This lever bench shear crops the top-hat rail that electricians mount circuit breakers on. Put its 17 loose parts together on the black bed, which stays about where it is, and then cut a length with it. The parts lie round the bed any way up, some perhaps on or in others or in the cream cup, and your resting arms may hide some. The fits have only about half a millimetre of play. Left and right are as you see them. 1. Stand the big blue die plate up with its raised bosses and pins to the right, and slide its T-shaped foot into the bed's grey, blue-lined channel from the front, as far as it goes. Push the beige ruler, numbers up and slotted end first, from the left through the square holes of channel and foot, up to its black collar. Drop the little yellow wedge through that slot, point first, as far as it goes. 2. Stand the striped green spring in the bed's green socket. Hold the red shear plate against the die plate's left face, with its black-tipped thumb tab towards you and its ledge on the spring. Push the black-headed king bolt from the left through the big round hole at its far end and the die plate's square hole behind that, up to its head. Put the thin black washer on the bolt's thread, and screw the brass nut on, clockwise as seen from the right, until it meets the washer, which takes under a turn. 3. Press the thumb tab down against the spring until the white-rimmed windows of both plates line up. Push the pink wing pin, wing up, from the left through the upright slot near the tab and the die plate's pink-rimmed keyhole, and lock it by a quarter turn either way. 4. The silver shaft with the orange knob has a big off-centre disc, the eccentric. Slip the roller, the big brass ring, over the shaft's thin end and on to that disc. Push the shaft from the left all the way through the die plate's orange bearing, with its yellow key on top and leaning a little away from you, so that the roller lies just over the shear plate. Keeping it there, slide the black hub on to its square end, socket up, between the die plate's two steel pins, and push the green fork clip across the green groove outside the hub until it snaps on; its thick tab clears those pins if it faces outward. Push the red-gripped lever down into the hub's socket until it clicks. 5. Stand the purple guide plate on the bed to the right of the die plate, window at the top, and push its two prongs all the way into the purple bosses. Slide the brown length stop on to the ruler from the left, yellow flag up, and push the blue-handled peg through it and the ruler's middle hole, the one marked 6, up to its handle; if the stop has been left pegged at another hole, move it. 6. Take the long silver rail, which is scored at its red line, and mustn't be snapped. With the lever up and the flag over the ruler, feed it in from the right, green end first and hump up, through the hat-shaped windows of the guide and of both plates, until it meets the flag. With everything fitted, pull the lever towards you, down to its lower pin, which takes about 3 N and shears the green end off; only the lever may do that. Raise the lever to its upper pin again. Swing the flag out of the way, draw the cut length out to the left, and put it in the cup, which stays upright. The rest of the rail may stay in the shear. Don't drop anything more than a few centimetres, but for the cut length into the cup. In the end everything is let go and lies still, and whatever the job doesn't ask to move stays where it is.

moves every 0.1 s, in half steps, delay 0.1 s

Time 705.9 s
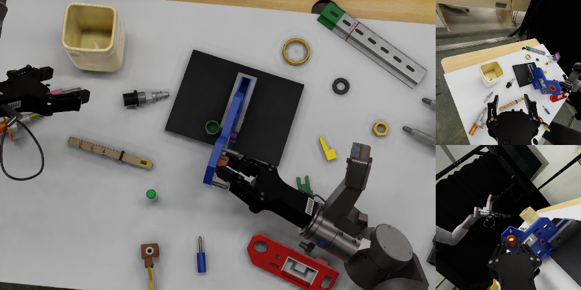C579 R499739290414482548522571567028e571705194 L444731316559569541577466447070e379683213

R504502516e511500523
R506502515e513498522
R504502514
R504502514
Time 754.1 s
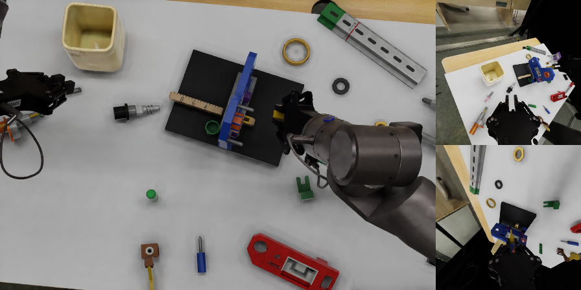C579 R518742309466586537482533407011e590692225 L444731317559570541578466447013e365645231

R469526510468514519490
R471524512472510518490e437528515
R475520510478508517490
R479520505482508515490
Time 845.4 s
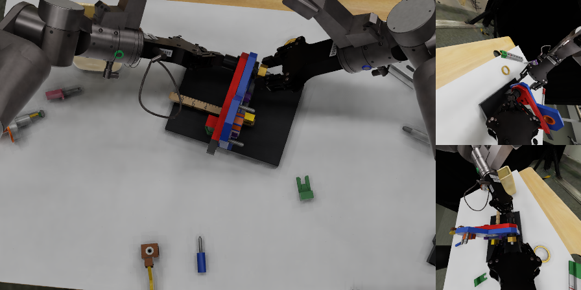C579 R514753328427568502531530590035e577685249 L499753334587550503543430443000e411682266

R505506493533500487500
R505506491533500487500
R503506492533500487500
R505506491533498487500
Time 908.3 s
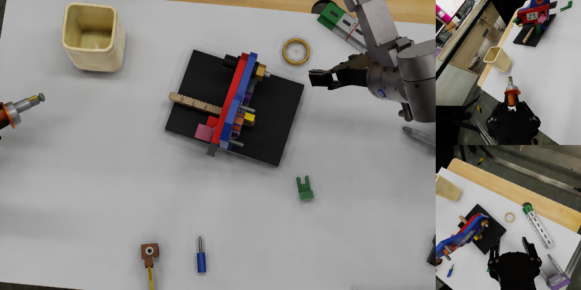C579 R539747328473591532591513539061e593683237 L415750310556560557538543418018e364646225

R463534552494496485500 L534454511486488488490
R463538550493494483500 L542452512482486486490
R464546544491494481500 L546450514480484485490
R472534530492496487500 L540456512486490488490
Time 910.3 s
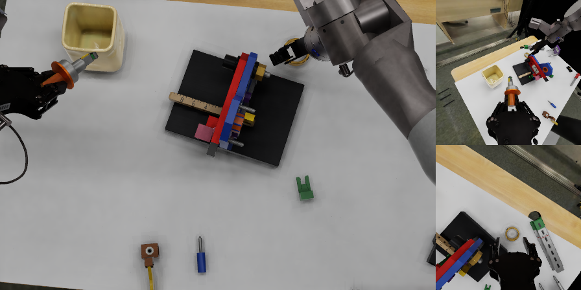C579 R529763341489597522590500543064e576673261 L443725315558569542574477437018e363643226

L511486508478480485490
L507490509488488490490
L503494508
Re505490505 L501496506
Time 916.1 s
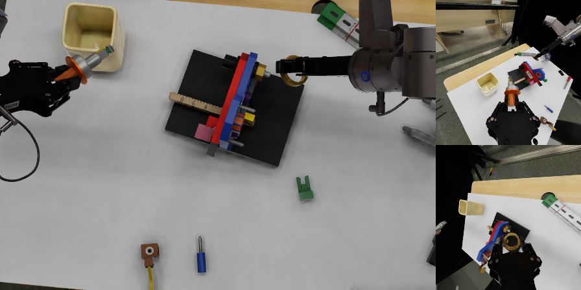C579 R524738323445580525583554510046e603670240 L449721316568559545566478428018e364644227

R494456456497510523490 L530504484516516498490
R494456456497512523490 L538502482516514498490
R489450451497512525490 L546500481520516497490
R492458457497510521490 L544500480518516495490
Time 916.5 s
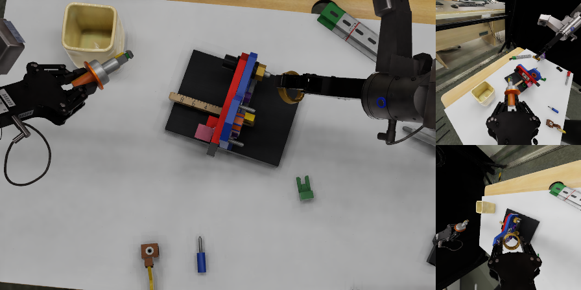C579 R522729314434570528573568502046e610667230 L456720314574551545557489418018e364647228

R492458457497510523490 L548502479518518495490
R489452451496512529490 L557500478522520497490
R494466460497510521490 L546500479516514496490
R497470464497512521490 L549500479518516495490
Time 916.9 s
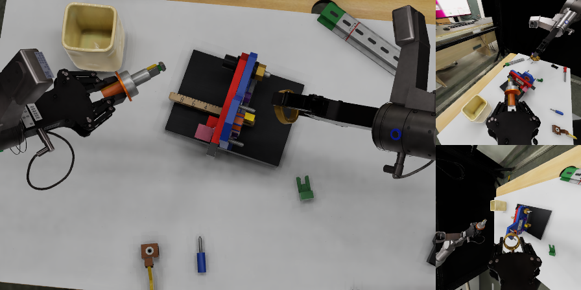C579 R520721305426559531561579495046e615663220 L466719311580542542546500411018e366652230

R492458459496514529490 L563498477524520497490
R495474468497508519490e510488460 L548500481516514498490
R496480474497510519490e507492467 L546500481516514498490
R494472473496514529490 L560498479524520497490
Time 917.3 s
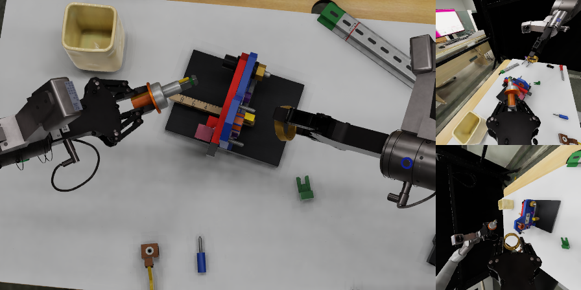C579 R518714299420546537546588489046e618660213 L476718308585535538535515408018e368658232

R497486476495508519490 L548498481516514496490e515538504
R500494486495510519490 L544498484516514496490e517540504
R499486492496514529490 L552498482524518497490
R501496490497510519490 L540498486516514498490
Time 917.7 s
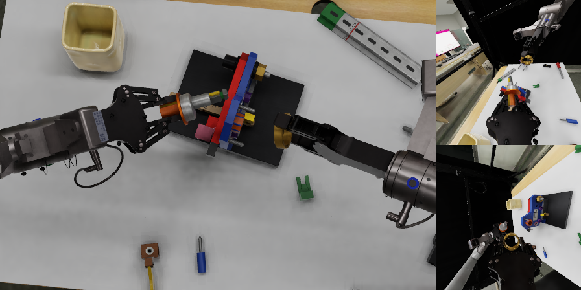C579 R517710295415532542528595484046e619658209 L488717304591527532524529407018e371665234

R501504496497504507490 L533500489514512498490
L533498487518516497490
L535498487516514496490
L519502493510508499490
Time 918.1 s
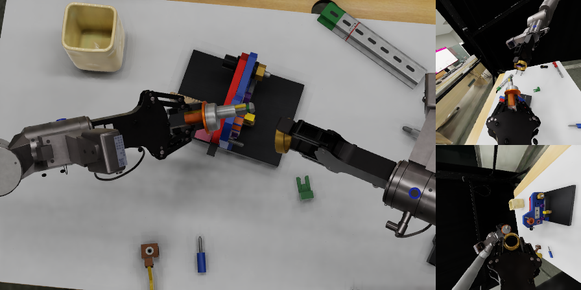C579 R518711295415531543525595482046e619658207 L494717302594522526515540409018e374670236

L517502493510508499490
Re497510492 L517500493514510498490
Re497510492 L517500492512510498490
L513502494510510499490
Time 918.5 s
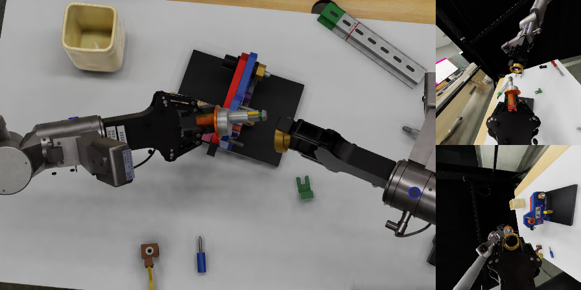C579 R518710295415530544524595482046e619658207 L497716301596519522511547413018e377673238

L513502494510510499490
L513502494518514499490
L513500492526520498490
L508502497516514498490
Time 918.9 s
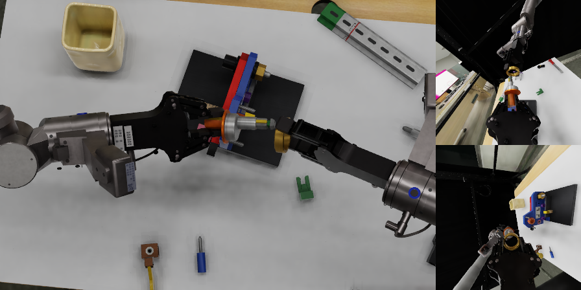C579 R518710295415530544524595482046e619659207 L500716299598515513502559419018e379675240

L502504502
hold
L501502496
L501502496
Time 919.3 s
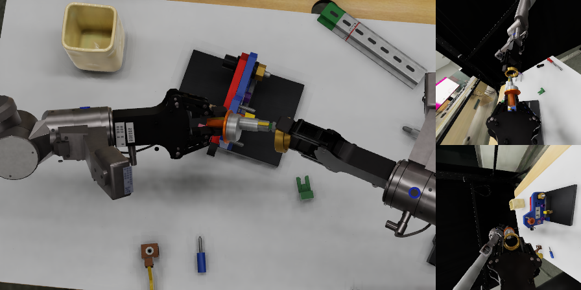C579 R518710295415530544525595482046e619659207 L500716300598514512501560420018e380676241

L501502496
L501502496
L501502496
L501502496
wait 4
R486504504
R473508506502500500490
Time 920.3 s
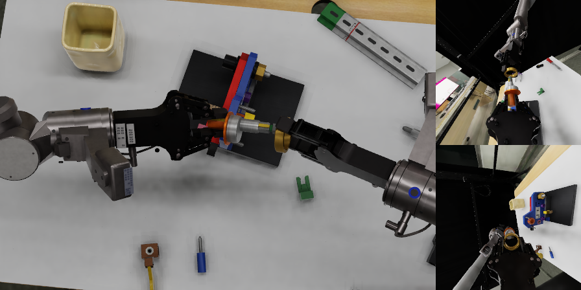C579 R517711295415531543525595482046e619660207 L501716299598514511500560420018e380676241

R467506509
R471506506
R477504505
R488502504
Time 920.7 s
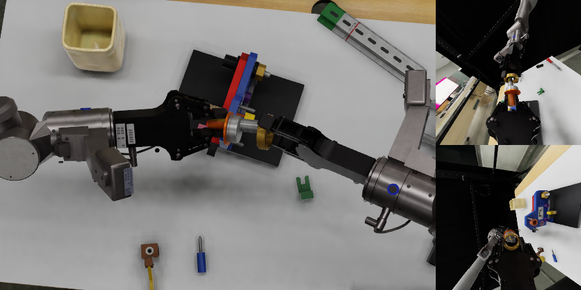C579 R511712296415530544525595483046e617665209 L501716299598514511500560420018e380676241

R490502503
R488504504502502500490e489522495
R484504502e487526496
R484504502
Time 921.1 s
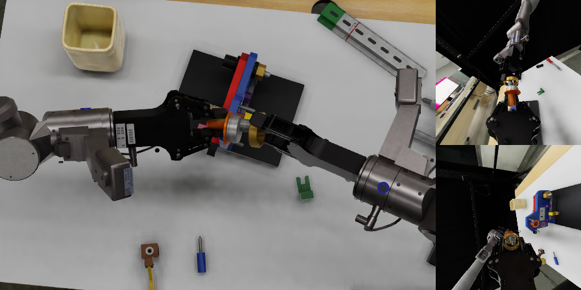C579 R509713297416530545525595483046e615668209 L501716299598514511500560420018e380676241

R486502504
R492502503
hold
hold
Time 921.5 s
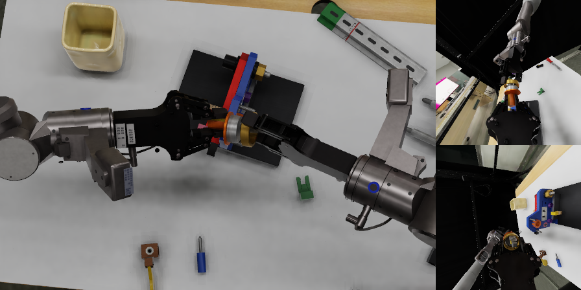C579 R507713297416530545525595483046e614670210 L501716299598514511500560420018e380676241

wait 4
R496498499494498501490
R493498497488494500490
R492496499488494498490
R492494501488494498490
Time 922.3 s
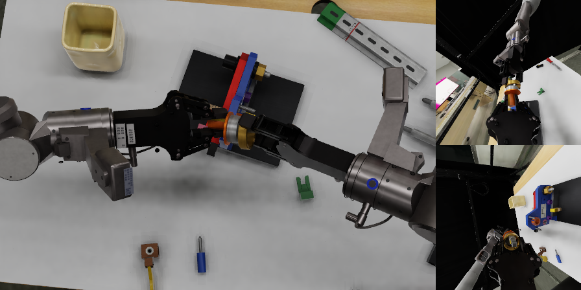C579 R506714297415534540526594477046e614671211 L501716299598514511500560420018e380676241

R494494501492496499490
R498494502e496510499
Re495508495
hold
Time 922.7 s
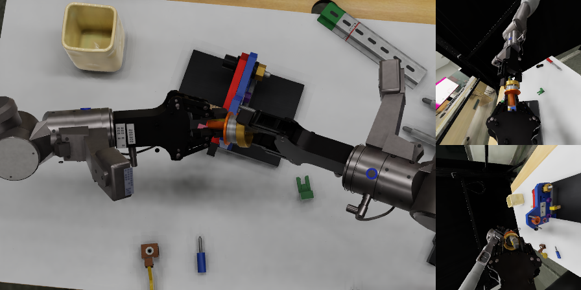C579 R506713297414535538527593474046e613672212 L501716299598514511500560420018e380676241

hold
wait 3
R496500501
R494502501
R492502501
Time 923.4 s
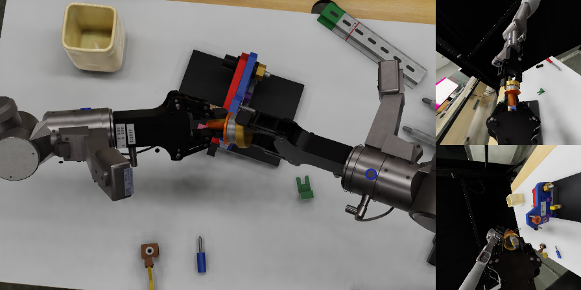C579 R505713297414535537527593474046e612672212 L501716299598514511500560420018e380676241

R492502501
R494502501
R492502501e489520493
R492502501e487522492
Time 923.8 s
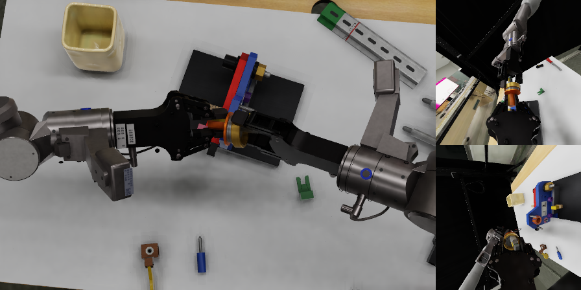C579 R504714297414536537528593475046e612674212 L501716299598514511500560420018e380676241

R492500501
R494500501
R492500501
R490500499
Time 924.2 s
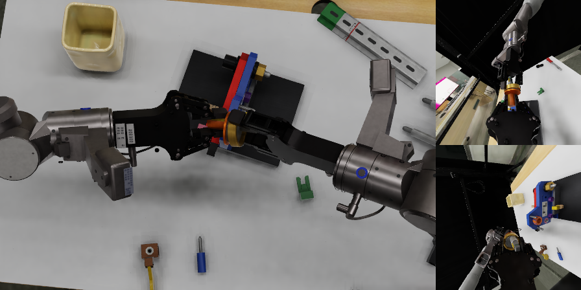C579 R503715298415536538528593474046e610676211 L500716299598515512500560420018e380676241

R500500500
R500500500 L502498498
L504498497
L502498498
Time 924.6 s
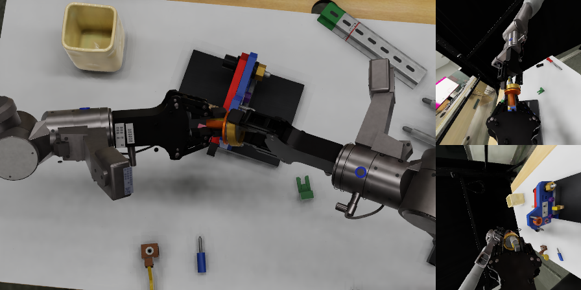C579 R503715298414536538527593474046e610677211 L500717300598515512500560420018e380676241

hold
R496500501 L502498498
R494500501 L502498498
R494500501 L504496497
R500500500 L504496497
L503494495
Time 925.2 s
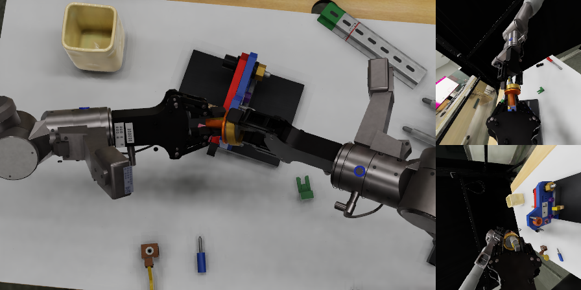C579 R503715298414536537527593474046e610677212 L500717300598515512501560420018e380676241

L503494495
L503496495
R500500500500500500514 L503496495
R500500500500500500511 L503494495
R500500500500500500509 L503494495
L502496498
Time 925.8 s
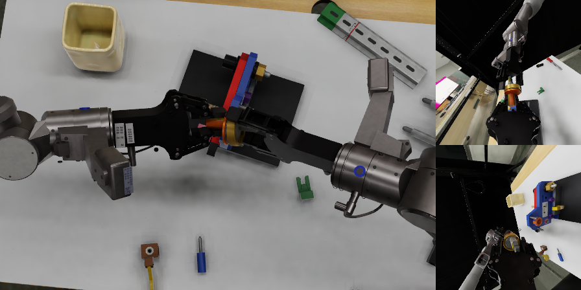C579 R503715298414536537527593474055e610676211 L500717300598515512500560420018e380676241

L502496498
L504498497
R515494494 L504498497
R531488488 L502498498
R540488484 L492506503497502505490
R540488484 L485514508495504511490
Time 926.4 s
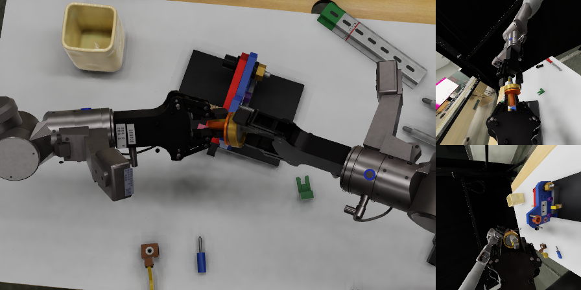C579 R507713296414535537527593474055e612673209 L501716298598515510499559419018e380676241

R531494493505498491500e511484480 L467526525496504515490
R523498505510496484500e503498490 L452536535496504515490
R522498511514496482500 L445544540496504515490
R526498512517494477500 L445546540496504513490
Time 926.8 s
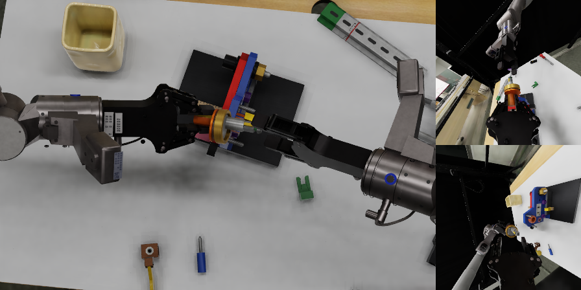C579 R512712295416540537535592481055e614669207 L493723303597525504489556418018e380674244

R526496512515496480500 L454538535495502509490
R528496514515496480500 L456540535495502511490
R536500515517494477500 L454546535496504513490
R530498514516494482500 L462536532497502508490
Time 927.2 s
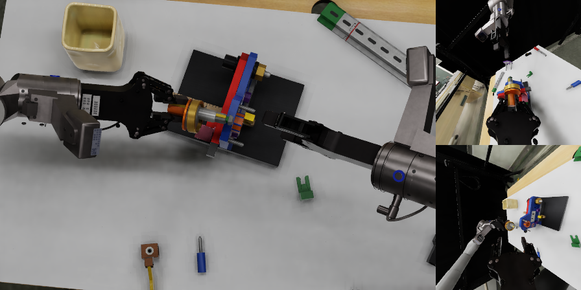C579 R517712298421548539550586493055e616666207 L484731308595532499482552416018e382674247

R536502515517494479500 L470540531496502513490
R549506517520492473500 L474550528492506517490
R559510520522492471500 L501534518494504515490
R563514519522492471500 L531516504495504511490
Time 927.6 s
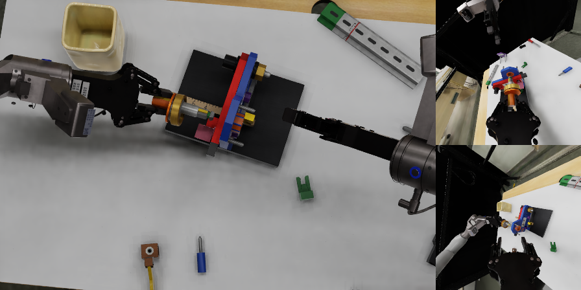C579 R526713300428556541564576508055e618663207 L480740313591542495474546415018e386675251

R569524518520492471500e507482489 L528502496499504504490
R571530518520492471500e506486487 L508500501e506508497
R546522510510496482500 L497502505e501506494
R543524506508496483500 L499500504
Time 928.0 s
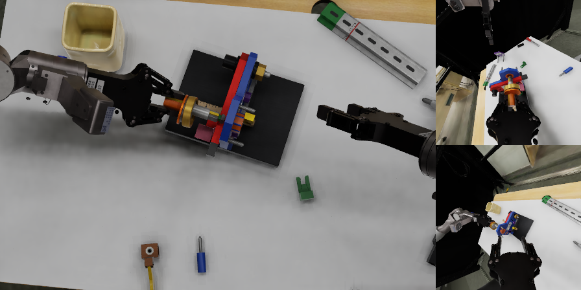C579 R537718303436563545576562521055e619659205 L484740312590543492471545416018e388676253

R558532508515492478500 L497502505
R553532506511494480500 L497502505
R547532501508496483500 L497502505
R543528502508496485500 L499500504
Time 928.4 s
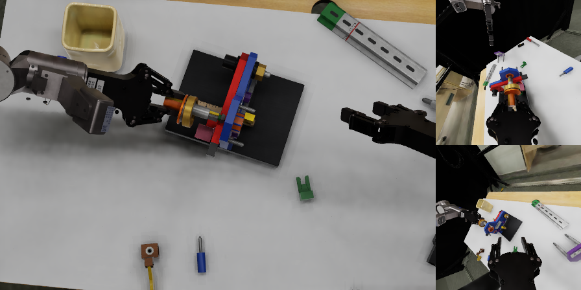C579 R546723305443566548582549531055e620656204 L484740312590543493471545415018e388677253

R542528500506496487500 L499500504
R535522501505496489500
R522514501503498493500
R516510502503500493500
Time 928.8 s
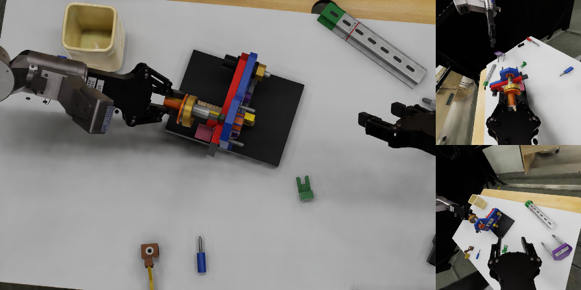C579 R553727305446568549584542535055e620655203 L484740312590543493472545415018e388677253

R518512499503500493500
R518512499501498494500
R518512497501498494500
R516510500
